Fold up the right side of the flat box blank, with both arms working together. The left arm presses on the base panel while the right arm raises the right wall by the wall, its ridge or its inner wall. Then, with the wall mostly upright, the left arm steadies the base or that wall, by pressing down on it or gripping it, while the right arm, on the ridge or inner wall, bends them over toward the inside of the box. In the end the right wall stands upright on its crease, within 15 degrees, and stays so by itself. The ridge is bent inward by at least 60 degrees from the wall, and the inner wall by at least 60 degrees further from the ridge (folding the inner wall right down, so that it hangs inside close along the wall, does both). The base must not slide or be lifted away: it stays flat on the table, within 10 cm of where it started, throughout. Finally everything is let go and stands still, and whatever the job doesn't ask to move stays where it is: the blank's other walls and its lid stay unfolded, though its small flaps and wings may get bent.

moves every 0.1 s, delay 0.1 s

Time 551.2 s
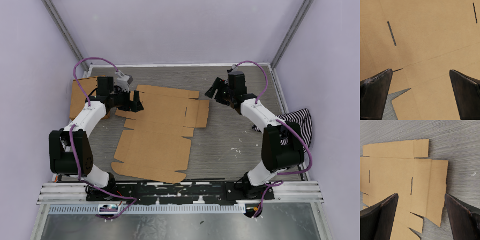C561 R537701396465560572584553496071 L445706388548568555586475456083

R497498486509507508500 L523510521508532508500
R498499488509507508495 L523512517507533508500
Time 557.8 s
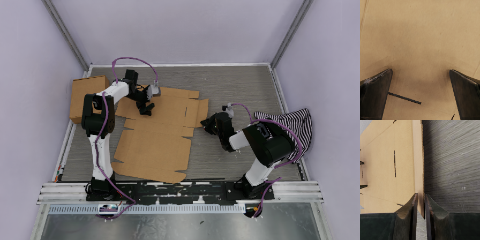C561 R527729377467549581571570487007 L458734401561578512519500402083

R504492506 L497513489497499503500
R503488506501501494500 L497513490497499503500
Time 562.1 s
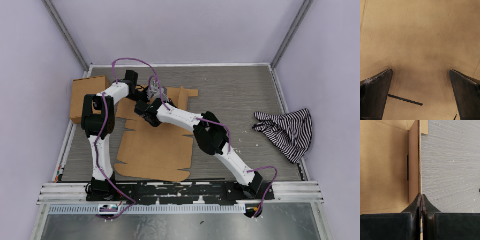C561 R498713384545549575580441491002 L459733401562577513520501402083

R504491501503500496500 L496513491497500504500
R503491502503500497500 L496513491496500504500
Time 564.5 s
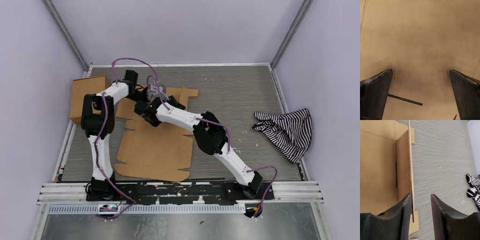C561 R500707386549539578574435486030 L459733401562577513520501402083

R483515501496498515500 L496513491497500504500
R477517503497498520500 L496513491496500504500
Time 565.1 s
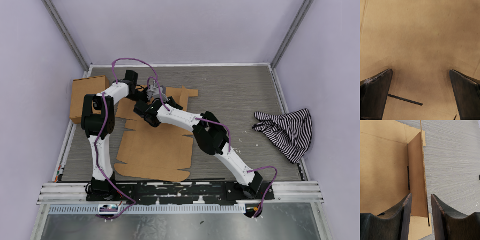C561 R496712387544542580581444485030 L459733401562577513520501402083

R473521497495498540500 L496513491496499504500
R473523497494498539500 L496513491496500504500
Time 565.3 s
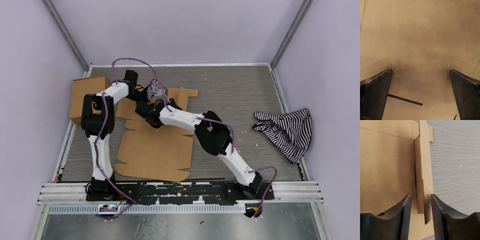C561 R495714386539546580587452485030 L459733401562577513520501402083

R475526497493499536500 L496513491497500504500
R481528497491499528500 L496513491497500504500
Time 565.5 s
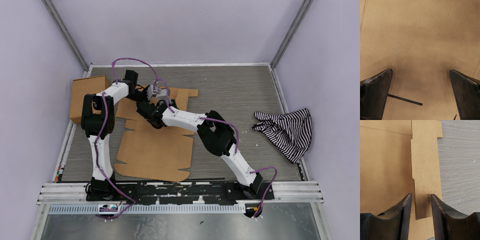C561 R494716386533550580592463485030 L459733401562577513520501402083

R485527496490499521500 L496513491496500504500
R488524494489499514500 L496513491496500504500
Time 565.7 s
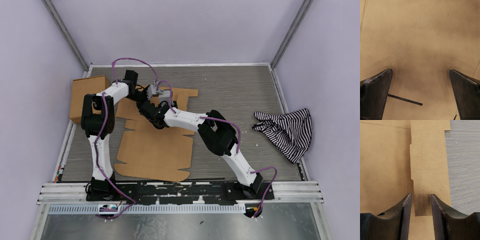C561 R493720386530553579594470485030 L459733401562577513520501402083

R492526492487499509500 L496513491496500504500
R497527491486499505500 L496513491497500504500
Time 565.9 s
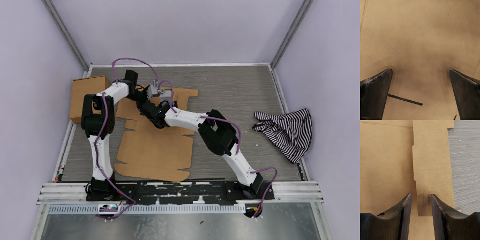C561 R493721386529555578595472484030 L459733401562577513520501402083

R501529491485499502500 L496513491497500504500
R500527492486499503500 L496513491496500504500
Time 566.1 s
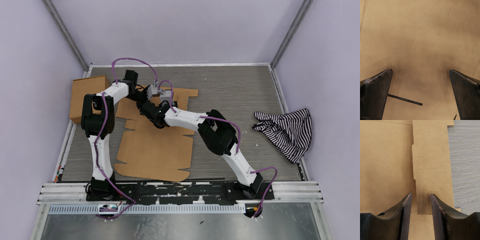C561 R493721386530556577594471484030 L459733401562577513520501402083

R501526492485500504500 L496513491496500504500
R501524492485500505500 L496513491496500504500
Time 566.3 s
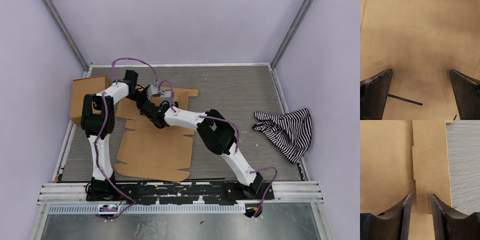C561 R495723386532557576593467485030 L459733401562577513520501402083

R498522492487500506500 L496513491497500504500
R499521492488500507500 L497513491497500504500
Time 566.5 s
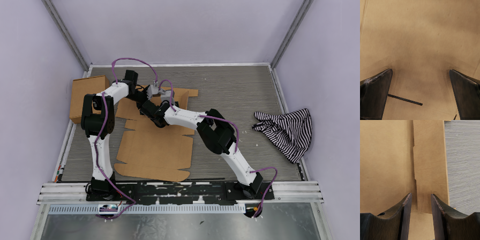C561 R496723386534558574593466485030 L459733401562577513520501402083

R499521491489499508500 L496513491496500504500
R500521491490499508500 L496513491497499504500
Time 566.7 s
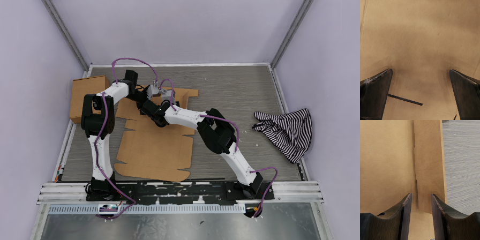C561 R497723386534559573592465485030 L459733401562577513520501402083

R502521491490499508500 L496513491496500504500
R500519491490499508500 L496513491496500504500
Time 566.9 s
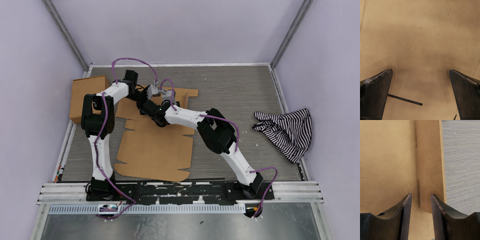C561 R498724385535559573592464485030 L459733401562577513520501402083

R497515492491499510500 L496513491496500504500
R493512493492498510500 L496513491496500504500
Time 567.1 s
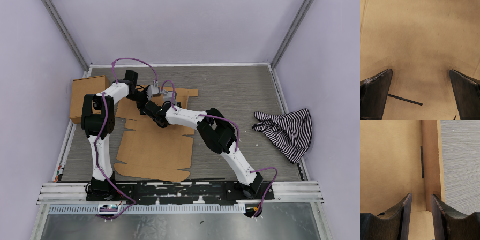C561 R499726385536560572592463485030 L459733401562577513520501402083

R493512493492498510500 L497513491497500504500
R492511493492498510500 L496513491497500504500
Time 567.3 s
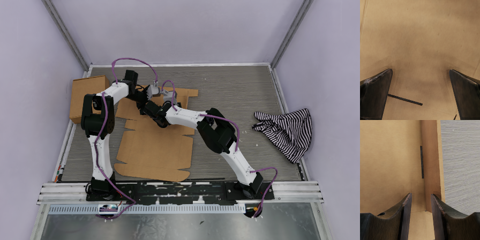C561 R499726385536560572592463485030 L459733401562577513520501402083

R492511493492498510500 L496513491496499504500
R493511493492498510500 L496513491496500504500
R492511493492498510500 L496513491496500504500
R493511493492498510500 L496513491497500504500
R493511493492498510500 L496513491496500504500
R493511493492498510500 L496513491496500504500
R493511493492498510500 L496513491496500504500
R493511493492498510500 L496513491496500504500
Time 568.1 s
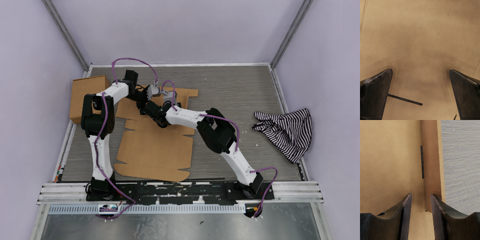C561 R499726385536560572592463485030 L459733401562577513520501402083

R492509493493498510500 L496513491496500504500
R490504494494498509500 L496513491496500504500
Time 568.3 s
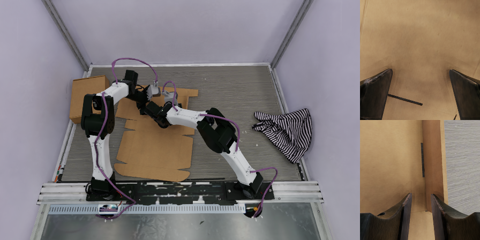C561 R500728384535562570592464485030 L459733401562577513520501402083

R490501495495498508500 L496513491496500504500
R491502495496498506500 L496513491497500504500
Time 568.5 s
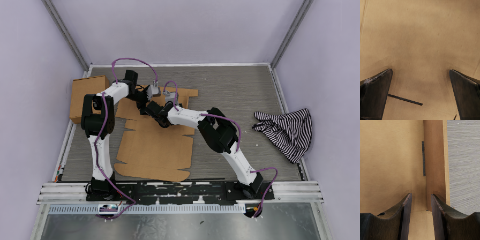C561 R500728384534563570593466486030 L459733401562577513520501402083

R492503495496499505500 L496513491497500504500
R493503495496499505500 L496513491496500504500
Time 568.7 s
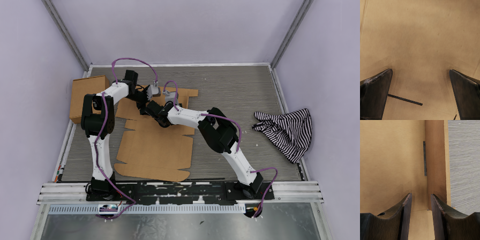C561 R499728384533564570593467486030 L459733401562577513520501402083

R493503495496499504500 L496513491496500504500
R493503495496499504500 L496513491496500504500
R493502495496499504500 L496513491497500504500
R493502495496499504500 L496513491497500504500
R493502495496499504500 L496513491496500504500
R493502495496499504500 L496513491496500504500
R493502495496499504500 L496513491496500504500
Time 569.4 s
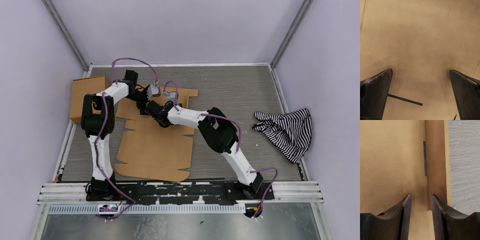C561 R499728384533564570593467486030 L459733401562577513520501402083

R494502496496499504500 L496513491496500504500
R495501497497499503500 L496513491497500504500
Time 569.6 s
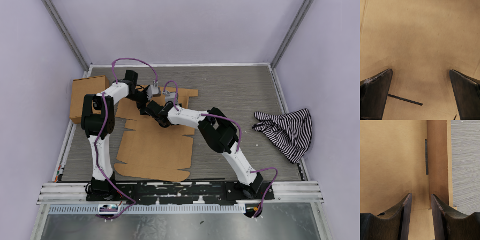C561 R499729384532565569594468487030 L459733401562577513520501402083

R496499498499499503500 L496513491497500504500
R497498500 L496513491496500504500
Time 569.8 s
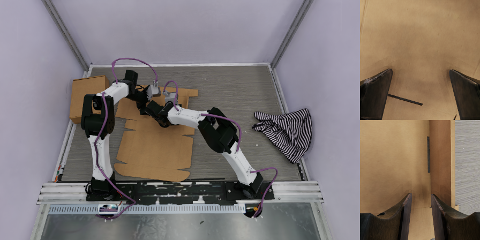C561 R498729383531567568594469488030 L459733401562577513520501402083

R497498500 L496513491496499504500
R498498500 L496513491496500504500
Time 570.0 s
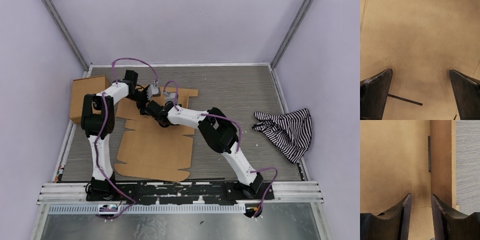C561 R498729383530567568594469488030 L459733401562577513520501402083

R498498500 L496513491496500504500
R498498500 L496513491496500504500
R498498500 L496513491496500504500
R498498500 L496513491496500504500
R498498500 L496513491496500504500
R498499500 L496513491497500504500
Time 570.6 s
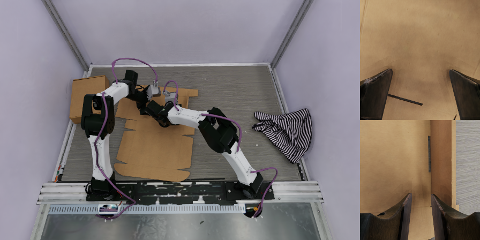C561 R498729383530567568595470488030 L459733401562577513520501402083

L496513491497500504500
L496513491496500504500
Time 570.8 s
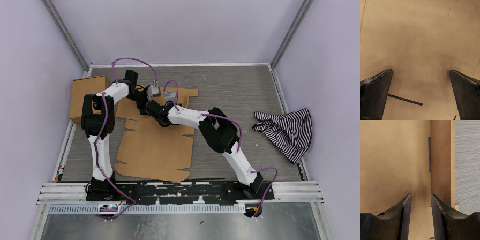C561 R498728383529567568595470488030 L459733401562577513520501402083

R500502499 L496513491496500504500
R500502500 L496513491496500504500
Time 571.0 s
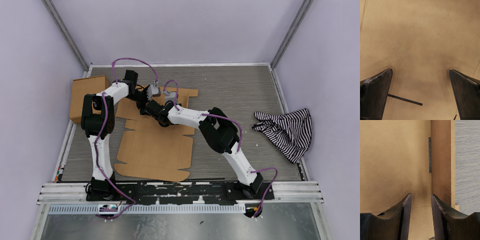C561 R498728383529567568595471488030 L459733401562577513520501402083

R492501500 L496510491496500504500
R484499501 L496507491496500504500
R480491499502500502500 L496502491497500504500
R479488498504500504500 L496498491496500504500
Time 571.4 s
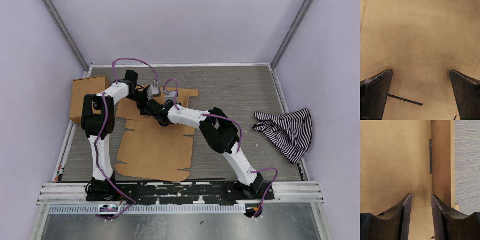C561 R496725385528567569595473488030 L459733401562577513520501402083

R486488486507499504500 L496490490496500504500
R492480481511498505500 L496481490496500504500
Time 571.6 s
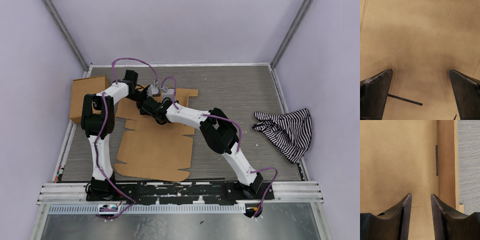C561 R492723384525566571596477487030 L459733401562577513520501402083

R500470476518498506500 L496473491498500504500
R503459478525499508500 L496465494499499503500
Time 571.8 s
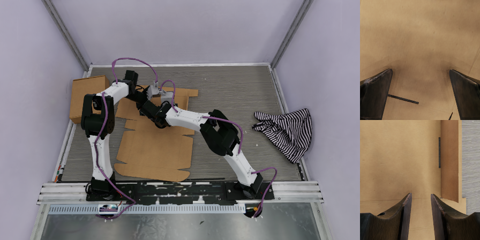C561 R492722380522565572597478490030 L458733399561578510519498402083

R507463482526500509500 L497458497
R510473485525502508500 L497452500504499502500
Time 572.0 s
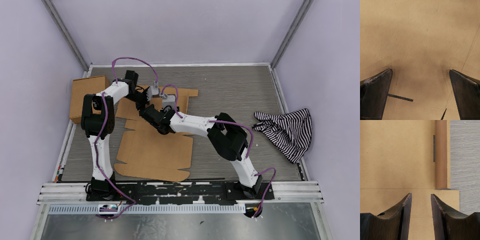C561 R493716374518559579598483491030 L458733397561579507519494402083

R515486487526503507540 L497448501506499501500
R517492487528503506540 L496447499506499501500
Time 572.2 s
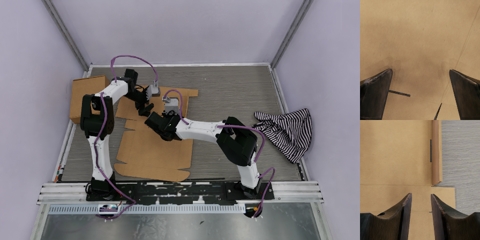C561 R495712370514552584599488490036 L458729396560580506519493402083

R514494489526503505540 L495450495506499501500
R507490494524503506515 L494454493505499501500
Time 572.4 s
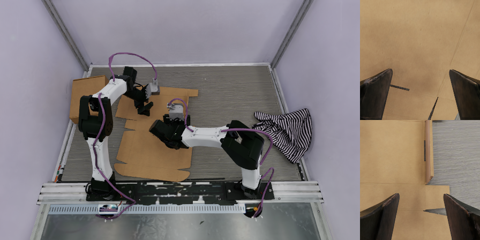C561 R499714367513543589599490490071 L458725395560579507519494402083

R500486502518503506510 L494461496505499501500
R500487504513504504500 L493467494505499501500
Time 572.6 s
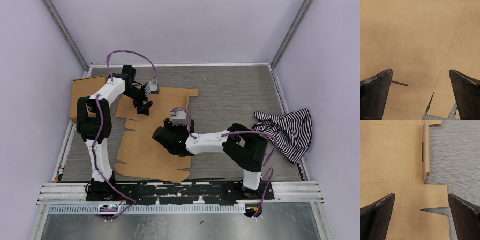C561 R500713365511534594599495490082 L458719393560579508519494402083

R500490505509503502500 L492472493505499501500
R501493503506503500500 L492474492505500501500
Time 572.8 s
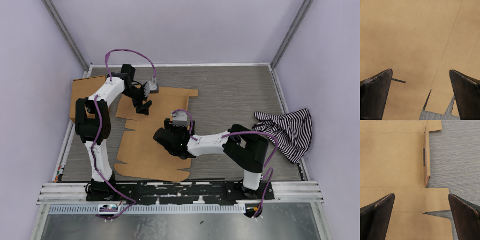C561 R499712366511531594599498489083 L458718393560579508519495402083

R502497501504502498500 L492477492504500501500
R503499500503502497500 L493482492503500501500
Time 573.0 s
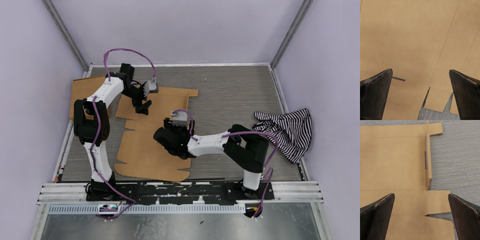C561 R499711366511529595599500489083 L457716392561579508519496402083

R503500500503502497500 L492485491503499501500
R503500500503502497500 L491486489503499501500
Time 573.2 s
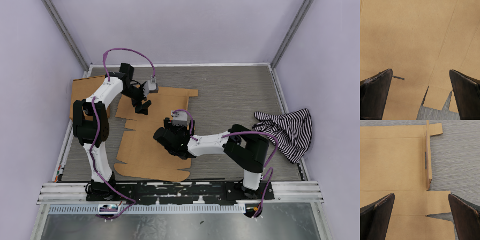C561 R499711366511529595599500489083 L457716391560579508518496402083

R503500500503502497500 L492484493504499501500
R504501499502502497500 L492482496505499501500
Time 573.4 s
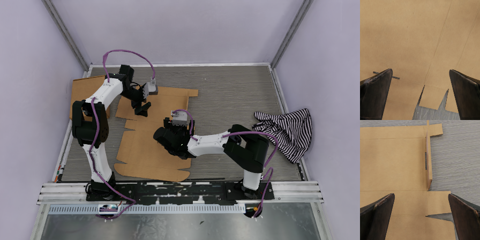C561 R499711366511529595599500489083 L457716389560579507518495402083

R504501499502502497500 L492484497505499501500
R504501499502502497500 L492486497504499501500
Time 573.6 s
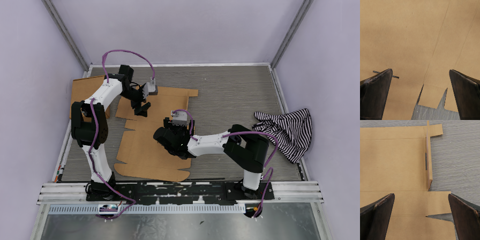C561 R499710366511529595599500489083 L457715388560579507518495402083

R504501499502502497500 L492486499504498501500
R504502499502502497500 L493485501504498501500
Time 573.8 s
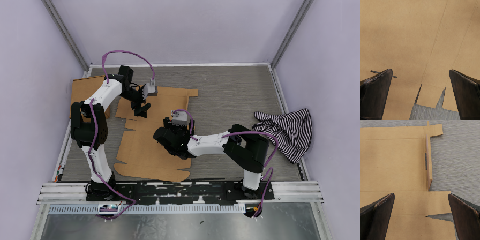C561 R499710366511529595599500489083 L457715387560580507518495402083

R504501499502502497500 L493485501504498501500
R504501499502502497500 L493485501504498501500
R504501499502502497500 L493485501504498501500
R504501499502502497500 L493485502504498501500
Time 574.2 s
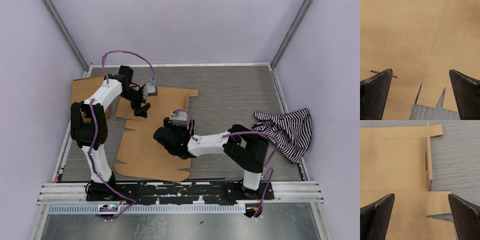C561 R499710366511529595599500489083 L457715387560580507518495402083

R504502499502502497500 L493487501504498501500
R504502499502502497500 L494492500
